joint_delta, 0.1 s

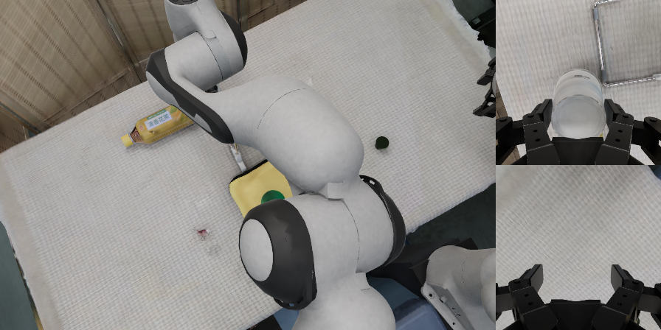R joints 3 -11 -38 -153 -11 144 62, 343 -474 156, 0 0 -100, -75 67 0, 72. L joints -47 46 43 -89 -35 120 57, 675 86 129, -2 0 -100, -99 11 2, 55. Camera 233 195 1018, 23 -12 -97, -44 -90 0

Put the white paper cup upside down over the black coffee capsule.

R500500500500500500500499 L502504499505499503501501
